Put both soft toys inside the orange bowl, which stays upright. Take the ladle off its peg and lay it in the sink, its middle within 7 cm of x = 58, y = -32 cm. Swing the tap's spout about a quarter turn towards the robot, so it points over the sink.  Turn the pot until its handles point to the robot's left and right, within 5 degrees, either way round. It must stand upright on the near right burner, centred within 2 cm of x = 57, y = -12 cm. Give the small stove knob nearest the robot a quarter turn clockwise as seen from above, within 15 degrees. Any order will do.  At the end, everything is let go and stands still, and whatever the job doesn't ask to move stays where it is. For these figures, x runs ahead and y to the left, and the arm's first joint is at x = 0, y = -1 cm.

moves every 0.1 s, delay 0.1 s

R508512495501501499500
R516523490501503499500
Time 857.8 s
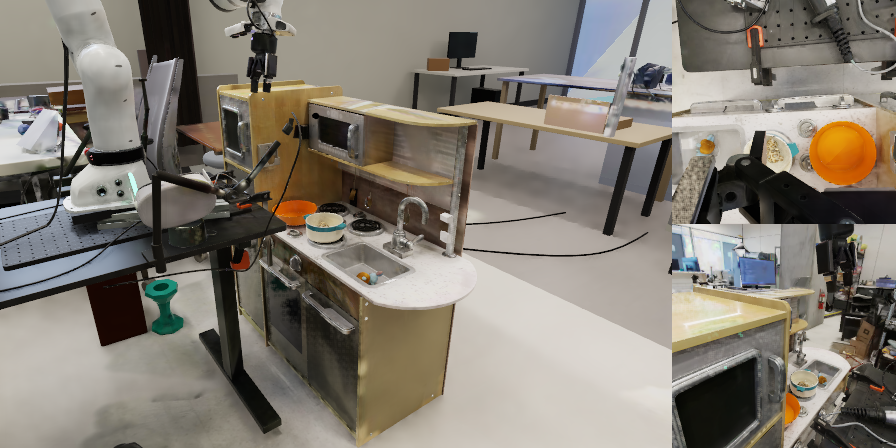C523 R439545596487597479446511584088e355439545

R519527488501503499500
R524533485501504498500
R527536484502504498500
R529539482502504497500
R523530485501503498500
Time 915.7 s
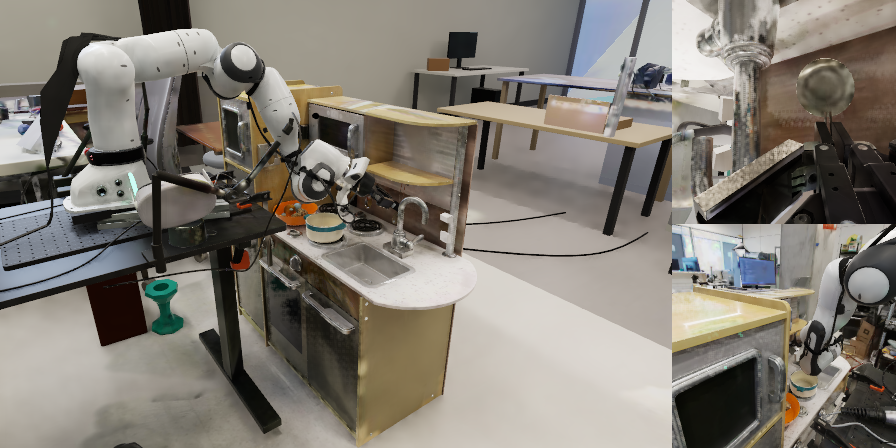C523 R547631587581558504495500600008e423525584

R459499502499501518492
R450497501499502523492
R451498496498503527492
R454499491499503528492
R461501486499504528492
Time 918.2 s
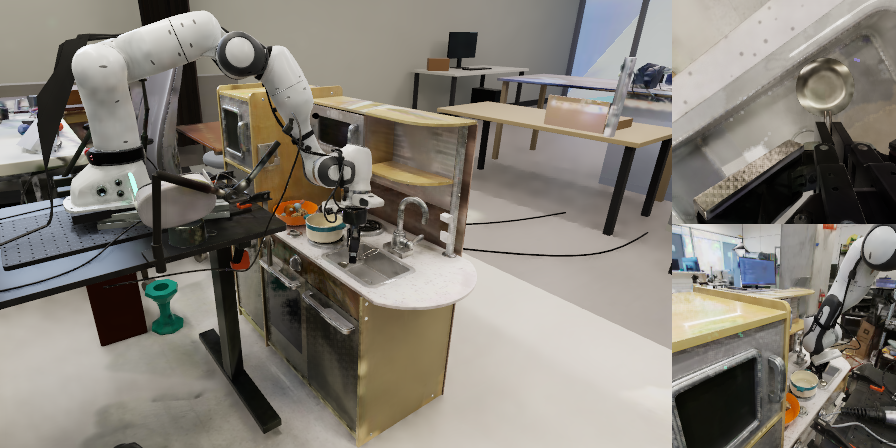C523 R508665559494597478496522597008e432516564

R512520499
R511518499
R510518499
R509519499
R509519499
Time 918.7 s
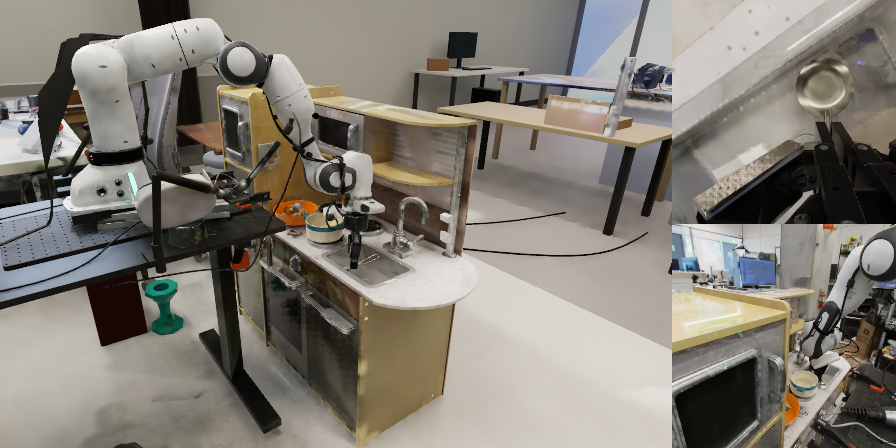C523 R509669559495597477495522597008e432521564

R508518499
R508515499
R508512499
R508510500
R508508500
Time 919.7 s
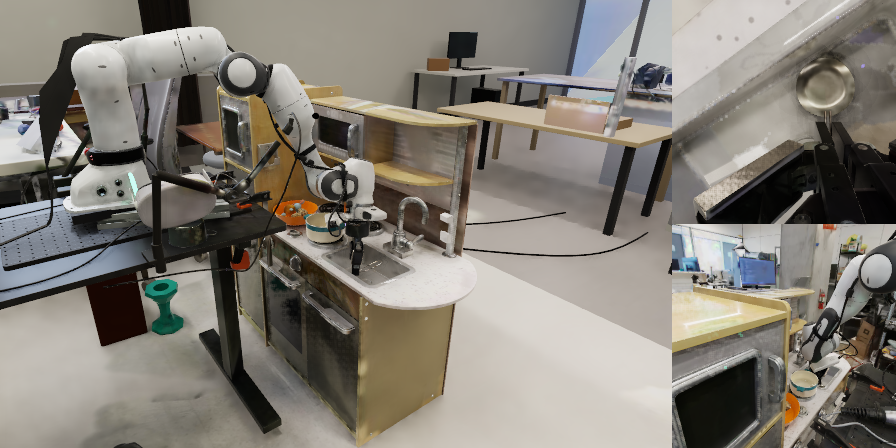C523 R511674557494597477494523597008e432527563

R502499504
R501498504
R501498503
R500498502
hold
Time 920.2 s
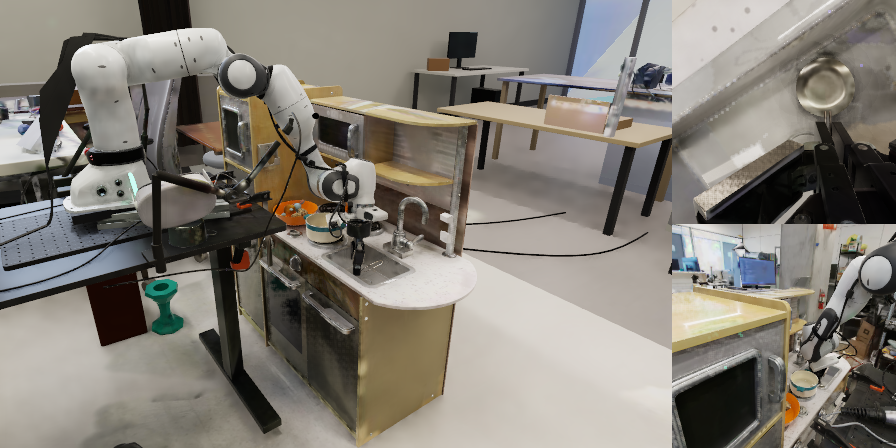C523 R512674558494597478494522597008e432528563

hold
hold
R499499500500500500519
R499499500500500500519
R500481503500500500518
R501463506500500500509
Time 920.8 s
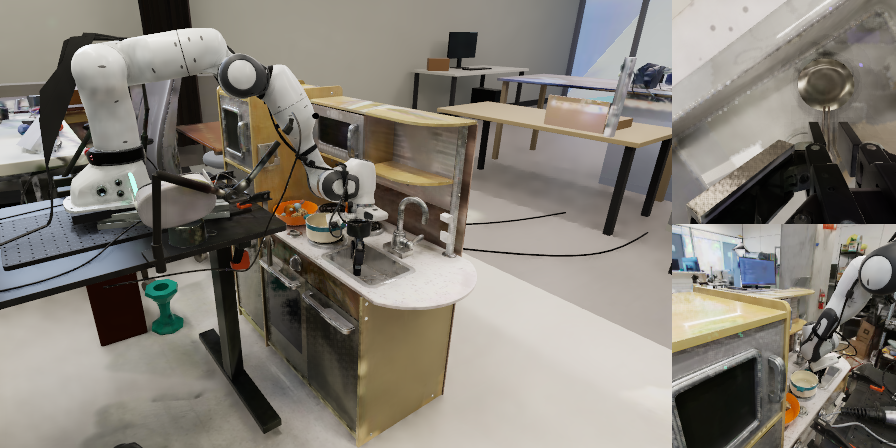C523 R512674558495597478494522597021e432527563

R501441511
R498424513
R484419515502505501500
R470420515504509500500
R453437512507515499500
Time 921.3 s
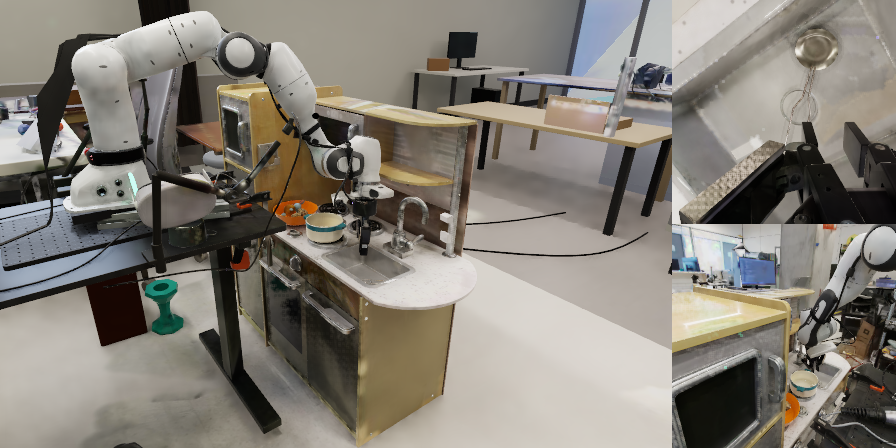C523 R516656563496598480496520598026e431513564

R442454509508520498500
R449472504506517497500
R449480504506519496500
R450482507507522495500
R450482511508526494500
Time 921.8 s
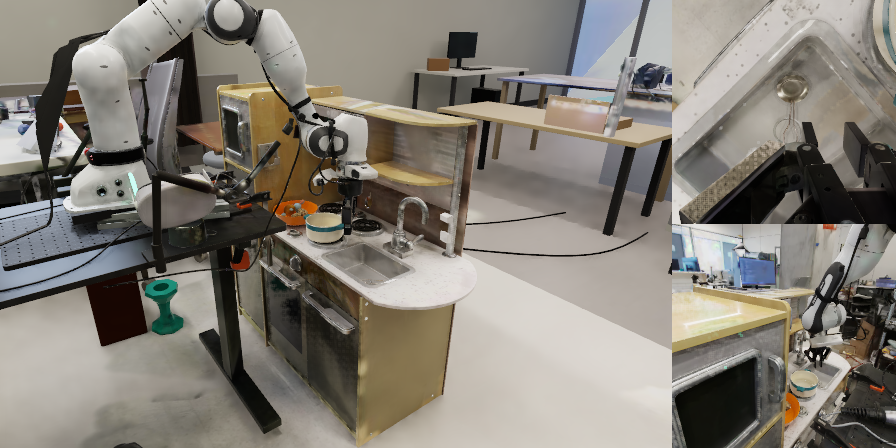C523 R503642567495599490515510598026e427493564

R450481514507528494500
R453481515506529494500
R456482516505529495500
R459484517503530495504
R463486517502528496500
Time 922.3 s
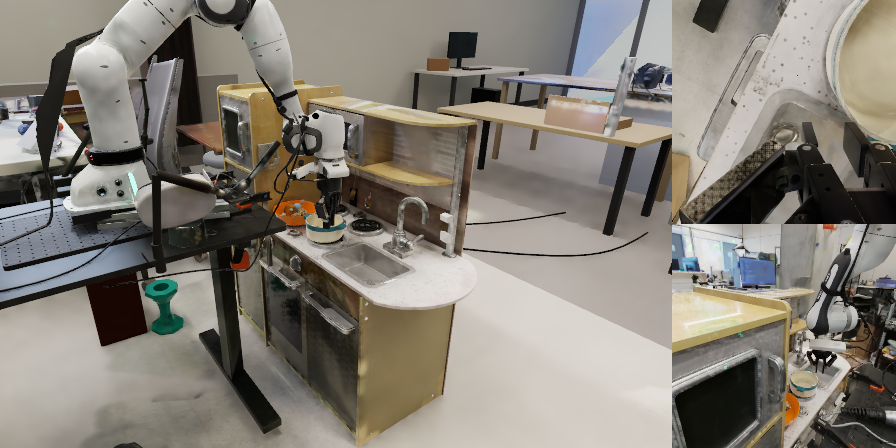C523 R489640573498600501545500589026e422483565

R471488513501522497500
R476490511500519497500
R481491508500518497500
R484492506500517497500
R486492505500515497500
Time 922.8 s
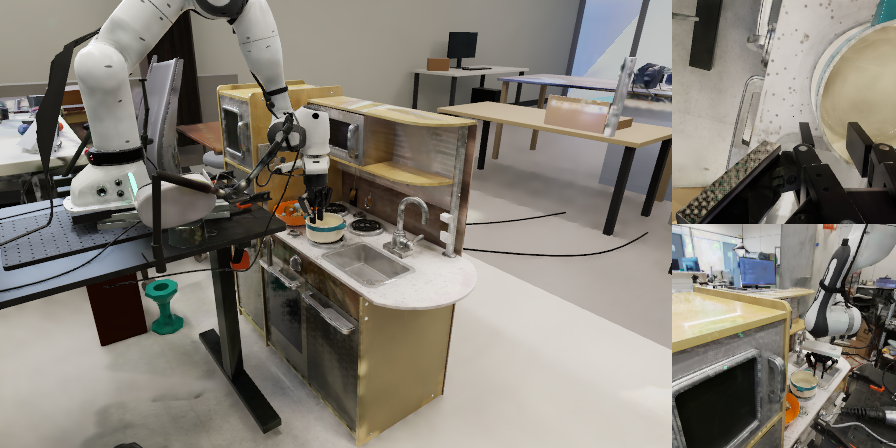C523 R480638580500600503565498576030e419479568

R488492504500512497500
R489492503499511497500
R489493503499511497500
R489493504499511497500
R490493503499510497500
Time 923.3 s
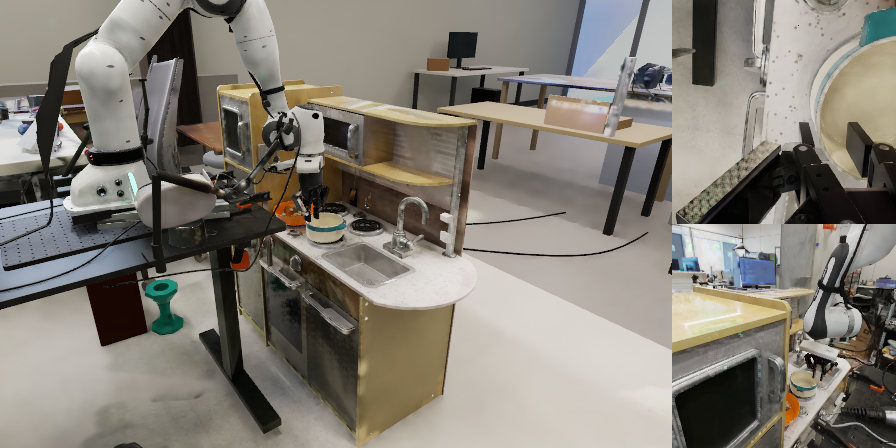C523 R477638582501600504574497568030e417478570

R493493500499508497500
R495493498499506497500
R497492496499505497500
R497492496499504497500
R497493496499504498500
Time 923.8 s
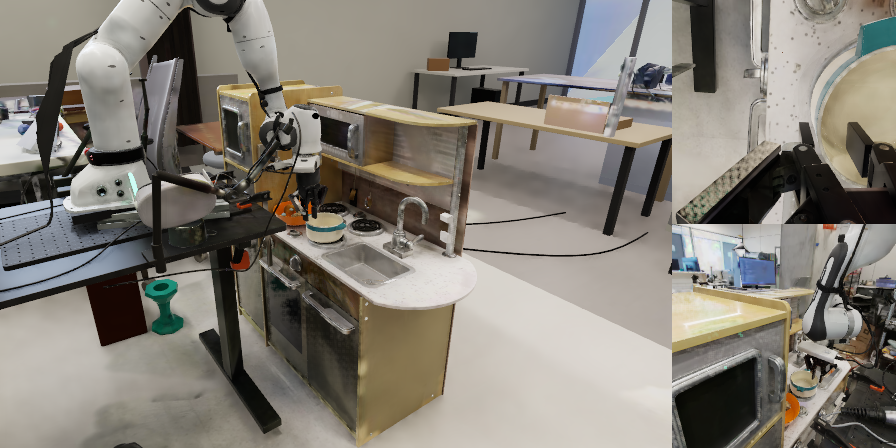C523 R475638584502600504577496564030e416478571

R497494497499503498500
R498495498
R499497498
hold
hold
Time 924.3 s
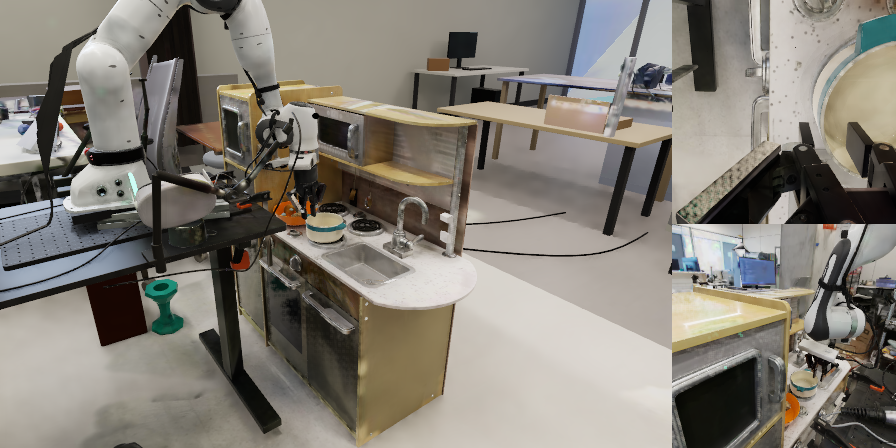C523 R474636583504600504579495561030e415476572

R501501499
R502502500
R501502500
R501502501
R501502501
R501502501
R501502501
R501502501
R501502500
R501502500
R501502500
R501502500
R501502500
R501502500
R502501500
R502501501
R502500501
hold
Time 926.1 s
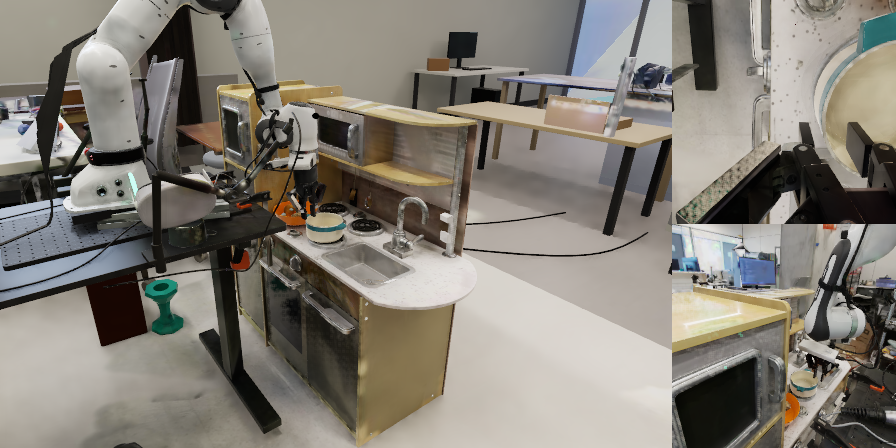C523 R474636583504600503579495561030e415476572

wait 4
R500509501
R500517502500499501500
R501522503
R501522503
R502520503
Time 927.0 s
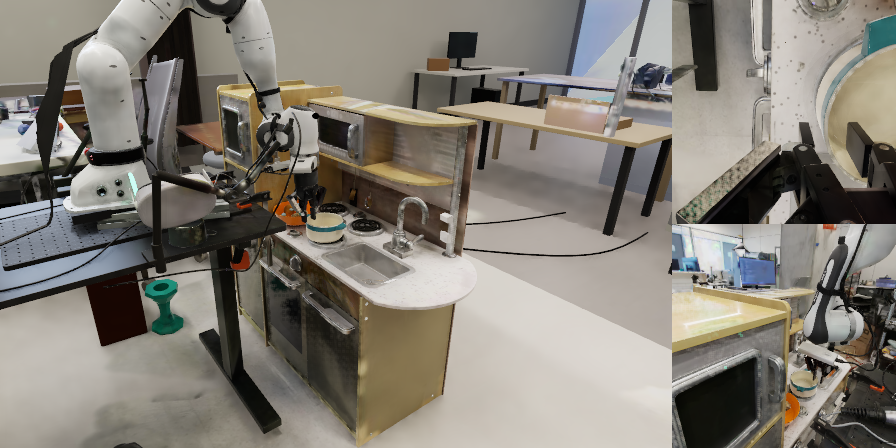C523 R474640583503600503579496562030e416479573

R503516503
R503513502
R503511502
R503511502
R503511501
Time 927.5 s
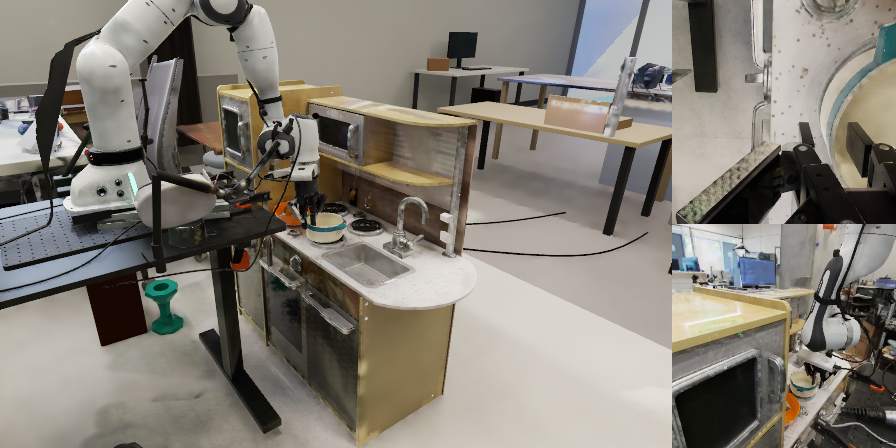C523 R474645583503600502578497562030e419483574

R502509501
R502506501
R502503502
R502501502
R502500502
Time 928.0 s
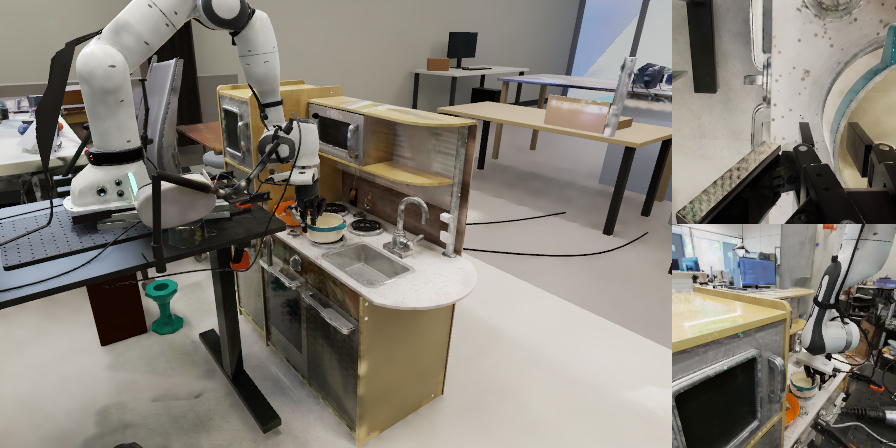C523 R474648583503600502578497562030e420486574

hold
hold
hold
hold
hold
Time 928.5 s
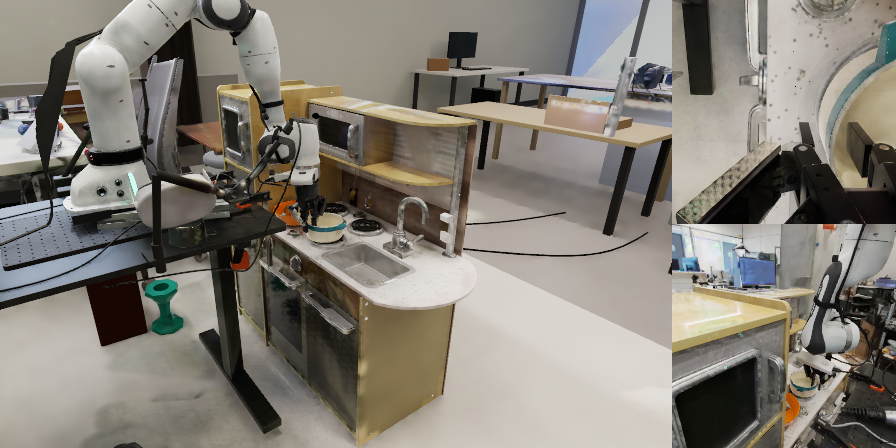C523 R475648584503600503578495562030e421486573

hold
hold
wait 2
R500499500500500500470
R500499500500500500470
R500499500500500500473
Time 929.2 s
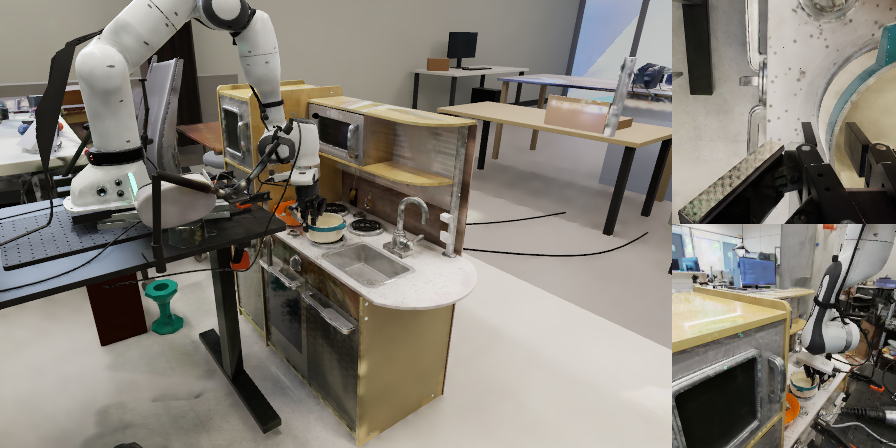C523 R475648584503600503578495562022e421486573

R500499500500500500483
R500495500500500500492
R500491500500500500495
R500491503500505500495
R499491506500510500495
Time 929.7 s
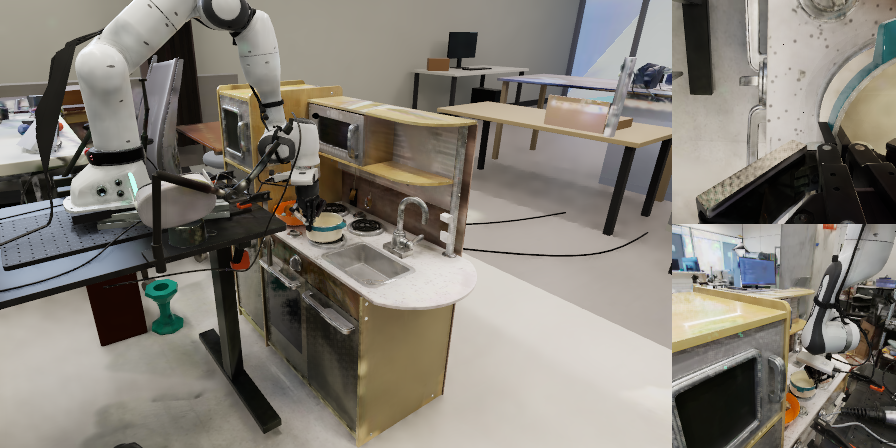C523 R475648584503600503578495562005e420486573

R499492510500516500495
R499492513499521500495
R500492514499523500495
R501493514499523500495
R500494511499518501495
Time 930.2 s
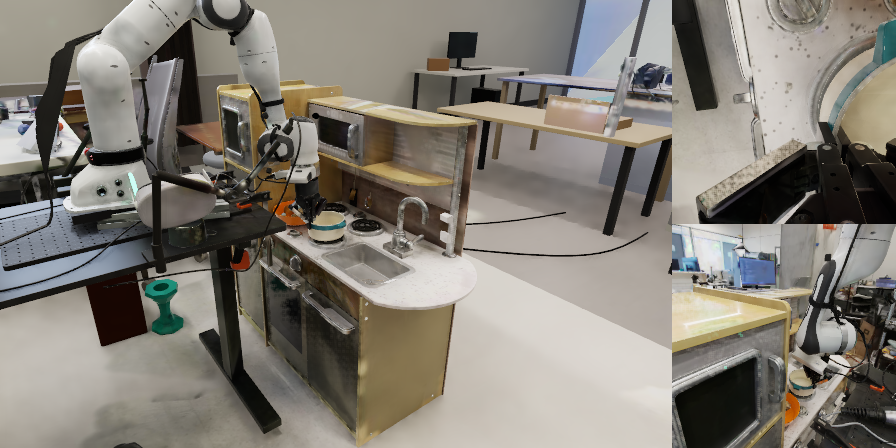C523 R475647587505600503588494547005e419486577

R500497509499516502495
R501499507500516502495
R501500506500515502495
R501504504499511502495
R500507502499507502495
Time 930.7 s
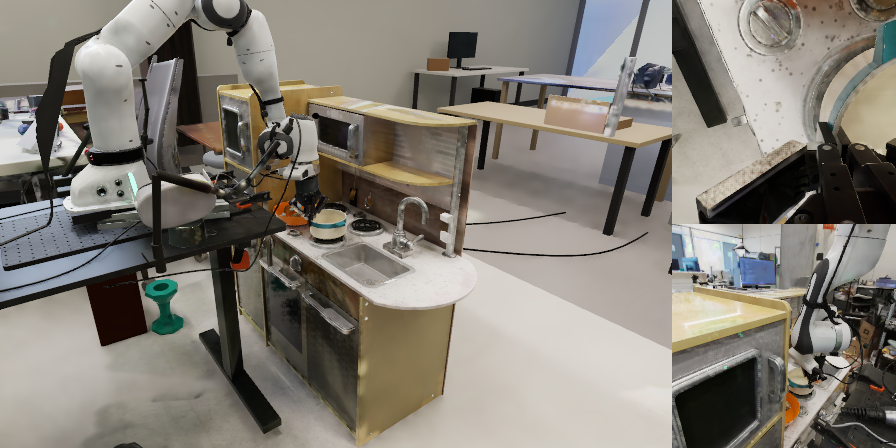C523 R475646590506600503595493531005e417486581

R500506501499505502495
R500504501499504502495
R501501501499503501495
R501500501499503501495
R500500501499503501495
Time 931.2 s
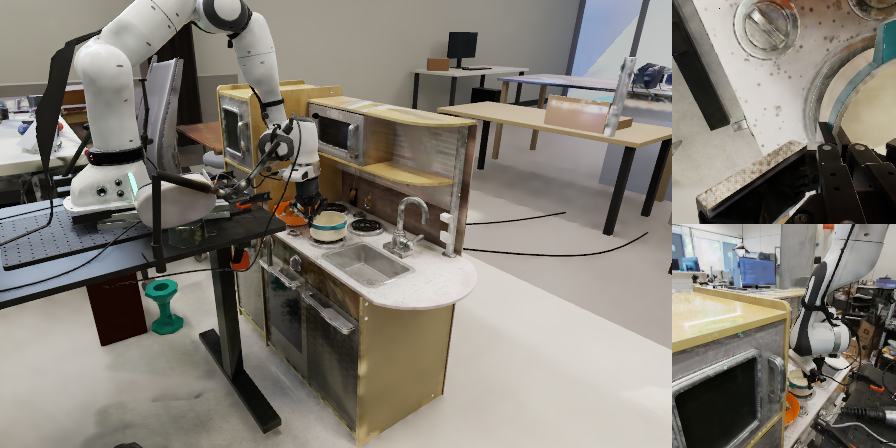C523 R476648591506600502596494528005e417487582

R500500501499503501495
hold
hold
hold
hold
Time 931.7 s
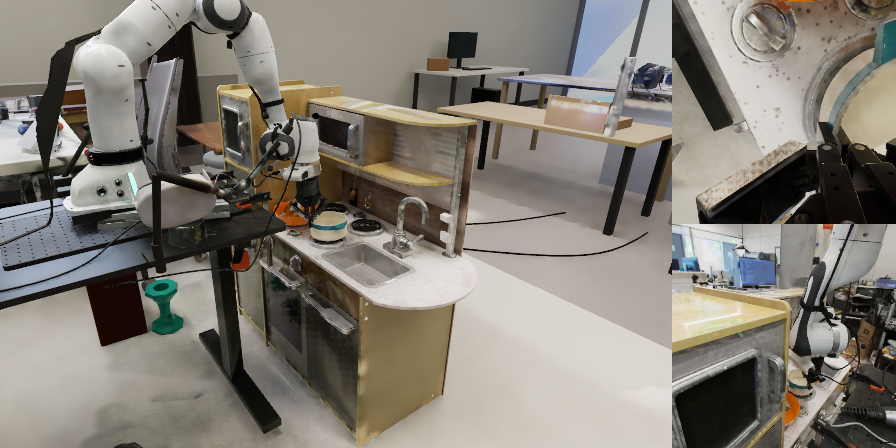C523 R476648591505600501596495526005e416487583

hold
hold
R500500499500500501526
R499500499500500501526
R498485500501497500523
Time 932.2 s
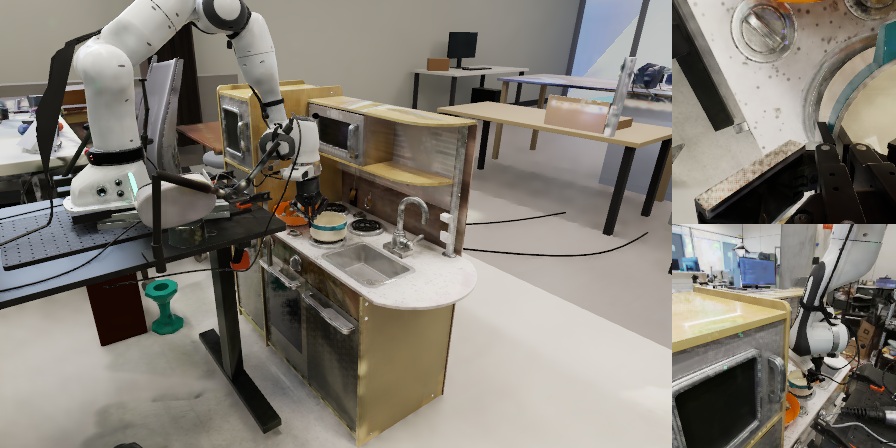C523 R476648591505600501597495526011e416487583

R496470501502494500514
R493465502505487499500
R488463502507480499500
R483470501509476499494
R483477499510473498494
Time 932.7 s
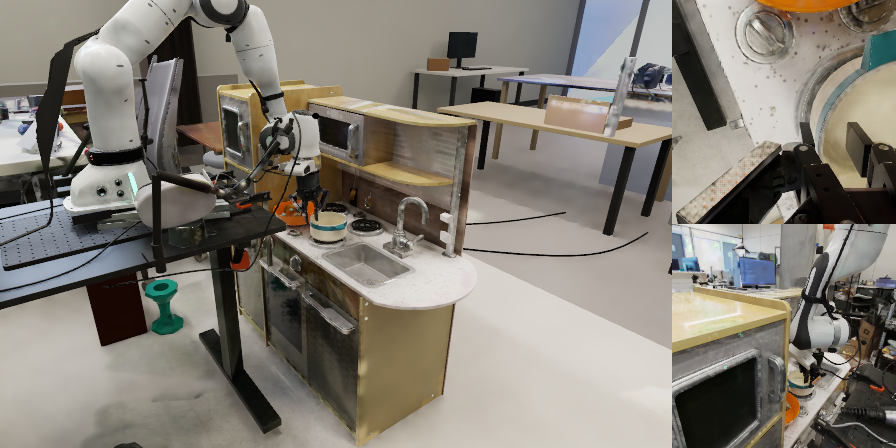C523 R476642593505600505594494535029e416483579

R484483499510473497493
R484486499510472497500
R484488502510472497500
R483488504511472497500
R482488505512473497500
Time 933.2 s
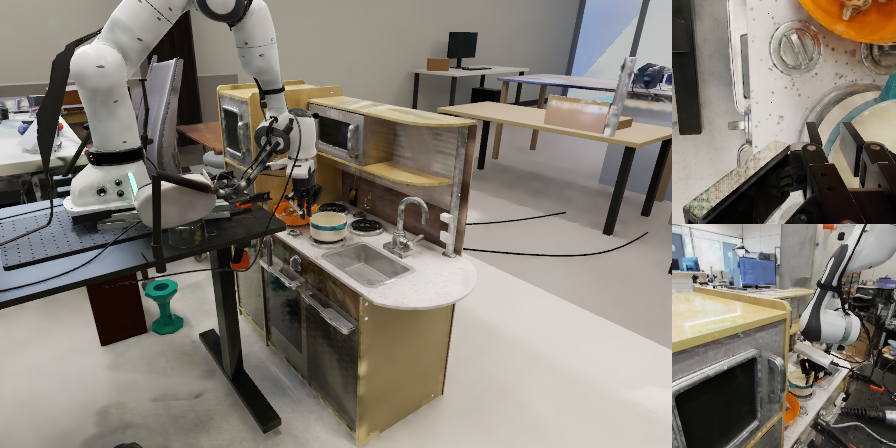C523 R471640594501598519579488560021e421480562

R481490506512474497500
R481497507512475498500
R481504509511478498500
R482508511510481499500
R487506510507486499500
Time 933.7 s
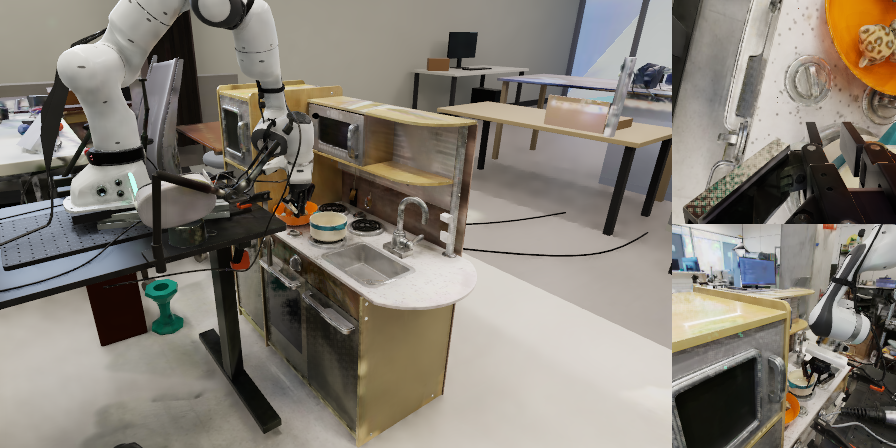C523 R465640596494595532560478577021e424481547

R492506509505491499500
R497505509503494498500
R500505509503495498500
R501506508502496498500
R502506507502496498500
